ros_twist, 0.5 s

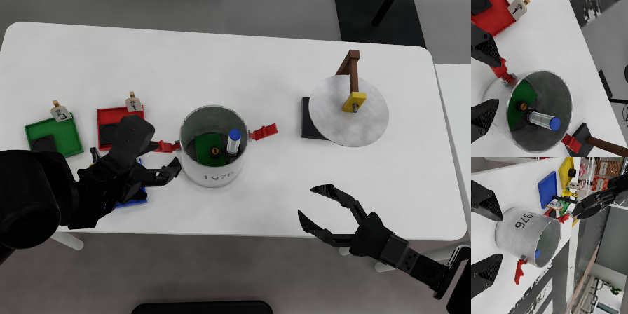R 371 -202 180, 59 75 -30, 81 -51 30, 46. L 471 98 191, 59 -38 -71, -59 -80 -6, 41. Camera 168 21 962, 36 -9 -93, -2 -100 8

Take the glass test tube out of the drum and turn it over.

right_twist: {linear: {x: 0.000, y: -0.001, z: 0.000}, angular: {x: 0.00, y: 0.00, z: 0.00}}
right_gripper: {position: 0.046}
left_twist: {linear: {x: 0.067, y: -0.125, z: 0.013}, angular: {x: 0.09, y: 0.14, z: -0.69}}
left_gripper: {position: 0.042}
